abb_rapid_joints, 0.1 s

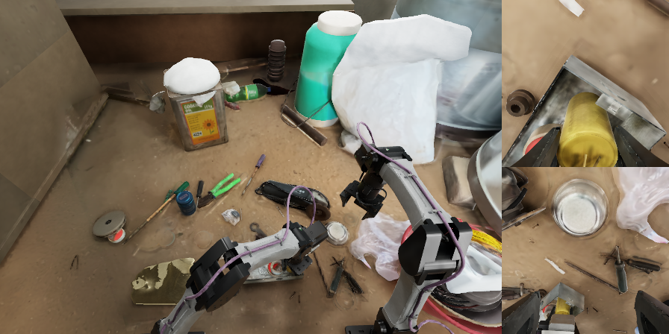R joints 2 110 107 -91 -5 48, 340 -282 201, -8 8 -99, -71 -70 0, 65. L joints -61 127 98 -55 -1 -9, 224 -78 54, 7 -8 -99, -79 -62 -1, 35. Camera -61 72 916, 64 -2 -77, -3 -100 -1
T_ROB_R: MoveAbsJ [2.5,110.3,106.7,-91.0,-4.8,47.6], vmax, fine, tool0;
T_ROB_R: g_MoveTo 65.3;
T_ROB_L: MoveAbsJ [-60.7,127.0,98.0,-55.0,-1.3,-8.5], vmax, fine, tool0;
T_ROB_L: g_MoveTo 35.1;

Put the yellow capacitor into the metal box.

T_ROB_R: g_MoveTo 64.5;
T_ROB_L: MoveAbsJ [-60.7,127.0,98.0,-54.9,-1.3,-8.5], vmax, fine, tool0;
T_ROB_L: g_MoveTo 48.3;
